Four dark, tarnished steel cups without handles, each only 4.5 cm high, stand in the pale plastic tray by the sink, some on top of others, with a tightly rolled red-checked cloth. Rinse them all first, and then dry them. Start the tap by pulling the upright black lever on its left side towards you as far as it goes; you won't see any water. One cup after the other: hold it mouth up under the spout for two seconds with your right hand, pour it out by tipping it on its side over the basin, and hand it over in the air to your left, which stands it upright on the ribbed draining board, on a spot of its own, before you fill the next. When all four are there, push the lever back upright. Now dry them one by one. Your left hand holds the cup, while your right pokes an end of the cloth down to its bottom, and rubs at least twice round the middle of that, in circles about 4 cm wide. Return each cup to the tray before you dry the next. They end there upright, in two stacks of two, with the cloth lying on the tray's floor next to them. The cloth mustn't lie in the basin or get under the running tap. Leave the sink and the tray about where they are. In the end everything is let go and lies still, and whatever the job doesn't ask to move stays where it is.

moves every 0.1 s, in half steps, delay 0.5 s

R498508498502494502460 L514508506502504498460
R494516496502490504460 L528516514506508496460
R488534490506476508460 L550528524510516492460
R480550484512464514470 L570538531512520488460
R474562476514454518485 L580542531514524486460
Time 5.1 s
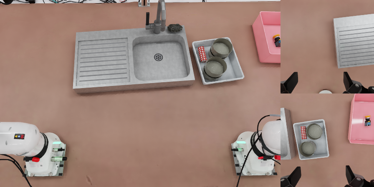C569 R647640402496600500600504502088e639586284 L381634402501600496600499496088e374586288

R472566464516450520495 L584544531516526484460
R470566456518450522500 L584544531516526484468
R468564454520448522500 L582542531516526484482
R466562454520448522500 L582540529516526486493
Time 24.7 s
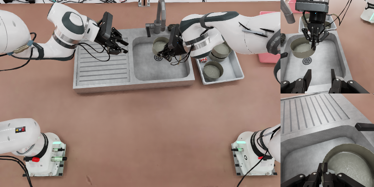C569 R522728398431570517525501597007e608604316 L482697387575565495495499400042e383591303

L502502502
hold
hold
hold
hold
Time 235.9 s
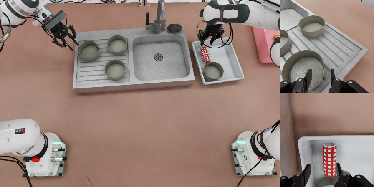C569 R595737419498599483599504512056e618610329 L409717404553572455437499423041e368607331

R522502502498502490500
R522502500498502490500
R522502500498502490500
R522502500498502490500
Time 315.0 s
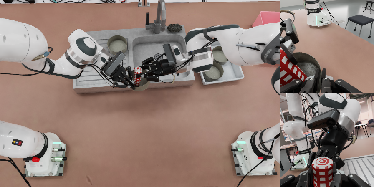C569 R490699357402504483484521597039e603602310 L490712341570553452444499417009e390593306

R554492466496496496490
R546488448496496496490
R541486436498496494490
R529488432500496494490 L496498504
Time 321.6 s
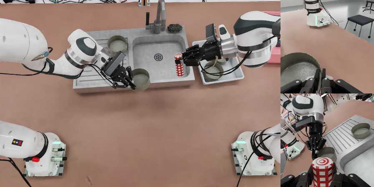C569 R542682362414550505531545583039e642586271 L490712340570553452444499417009e390593306

R570532535480520474490 L612512531502492504491
R568532537480518474490 L614520533502492504491
R566534541480518472490 L614526537502492504491
R560536549482518472490 L612528539502492504491
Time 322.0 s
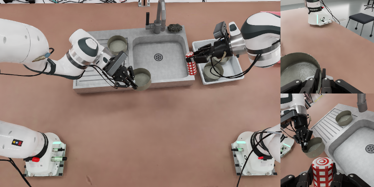C569 R555687367423563508547547575039e644586267 L496711342569557456446500416009e391593306

R555538558480520472490 L612528539502494506491
R547544568480518472490 L610530539502494506491
R543550576478518472490 L610532539502496508491
R539556584478518472490 L608534541504496508491
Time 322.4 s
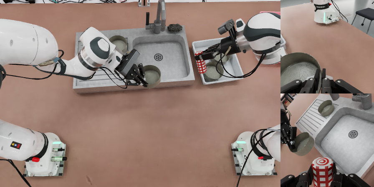C569 R566691371433573509559546566039e643586267 L508710344569561461450501414009e395595307

R535560590478518472490 L608536543504496508491
R529562594478516472490 L608538545506494508491
R525562596478516472490 L606540545506494510491
R519562598476516474490 L600540543506496510491
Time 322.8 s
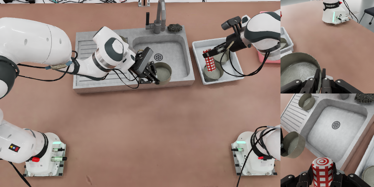C569 R577695377445583510573541555039e641586269 L523711347569564466455502411009e401599312

R515562598476516476490 L592540541506496508491
R515562596476514476490 L578540539504498506491
R515562596476514476490 L566542537504498506491
R517562596476514476490 L556542536504498506491
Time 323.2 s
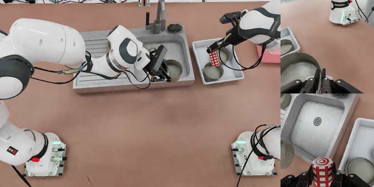C569 R586702389461592507585533542039e636586282 L538711351568567471459503409009e409605315

R517564596476516476490 L550542534506500508491
R519566598476516476490 L544540530506500506491
R523566598476516476490 L542540528506500506491
R521576592476514476490 L532540524504500506491
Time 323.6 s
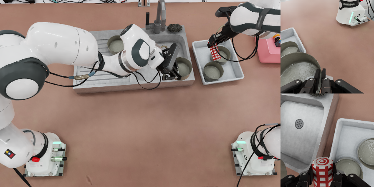C569 R590707399472596503591525532039e632589294 L548711353568569474461503408009e415609317

R517584586478514478490 L522540522504502506491
R507600566482510482490 L514540520504502506491
R498612548484506486490 L508540520504502504491
R490618526488500490490 L506540520502502504491
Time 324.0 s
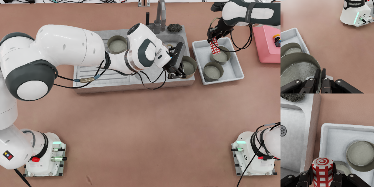C569 R594713411484599497596516521039e628594308 L553711355567570476463504407009e419613317

R486620512490498494490 L506540518502504504491
R482616508494498496490 L506540518502504504491
R482610506 L506540518502504504491
R482584506 L506538518502504504491
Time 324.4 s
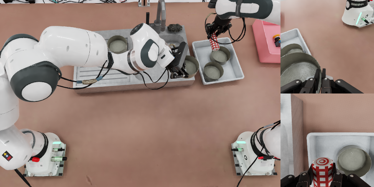C569 R597723421492599491599509513039e625602321 L555712356567571477463504407009e420614317

R482574504 L506538518502504504491
R480566504 L506538518502504504491
R480564506 L506538516502504504491
R480564504 L506538516502504504491
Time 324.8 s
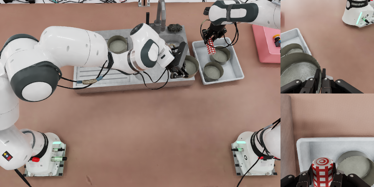C569 R598737421494599489599507512039e622608328 L555712356567571477464504407009e421614317

R480556504 L508536514
R480554504 L506532512
R480550506 L506528510
R480548506 L504526508
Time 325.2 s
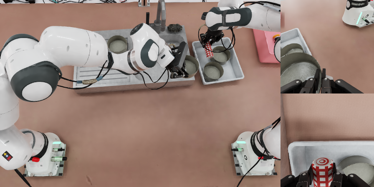C569 R598745421495599489599506512039e621611332 L555712356567571477463504407009e421614318

R482544504 L504524508
R482546504 L504526506
R482548504 L502526506
R480548504 L502526506
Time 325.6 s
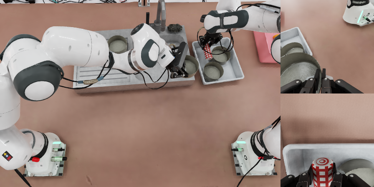C569 R598748421496599489599506512039e621613333 L556713357567571477463504407009e421615318

R480544502 L502526506
R480540502 L502526506
R480534502 L502526506
R482532504 L504524506
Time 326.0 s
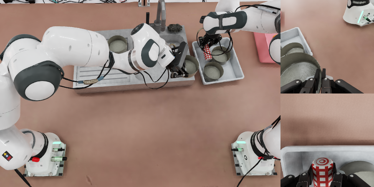C569 R598750421496599489599506512039e620614334 L556713357567571477463504407009e421615318

R482530504 L504518504
R482532502 L504508502
R482532502
R482532502 L502496498
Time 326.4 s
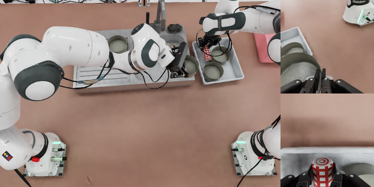C569 R598752421496599489599506512039e620615335 L556714357566571477463505407009e422616319

R482532502 L500496496
R482532502 L500498496
R482532500
R484530500
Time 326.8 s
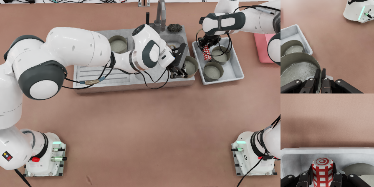C569 R597752422496599489599506513039e620615335 L556717358566572477462504407009e422618319

R486522500
R490512502
R490506502
R492504500
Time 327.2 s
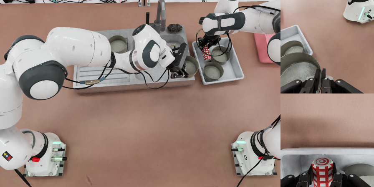C569 R597753422496599488599506513039e620616335 L556717358566572477462505408009e423618319

R494502496
R494504496
R494504494
R494504494
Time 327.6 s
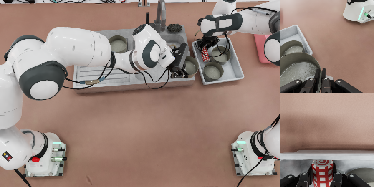C569 R596755422496599488599506513039e619618337 L556717358565572476462504408009e423618319

R494504496
R496504496
R496504496
R496504496
R496504496
R496504496498498502514
R496504496498498502509
R498502496498498500509
R498502496
R498500496
hold
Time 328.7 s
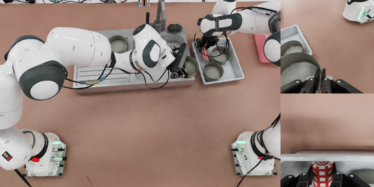C569 R596756422495599488599506512039e619618337 L556717358565572476462504408009e423618319

hold
hold
hold
hold
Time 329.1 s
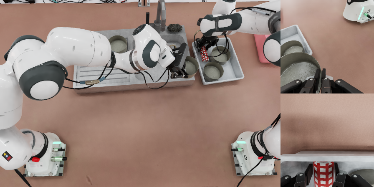C569 R595756422495599488599507512047e619618337 L556717358565572476462504408009e423618319

hold
hold
R504484500
R504468500
R506436500
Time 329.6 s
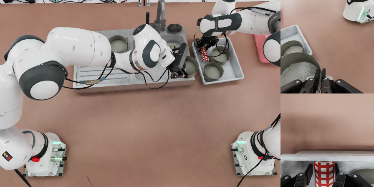C569 R595756422495599487599507513047e619618337 L556717358565572476462504408009e423618319

R508406496
R510382490
R512368486
R506364474506492502500
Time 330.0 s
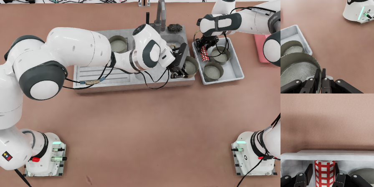C569 R595755422495599487599507513047e619617336 L556717358565572476462504408009e423618319

R502368462510486504500
R493392442518476508500
R485416422524468512500
R477434408528462516500
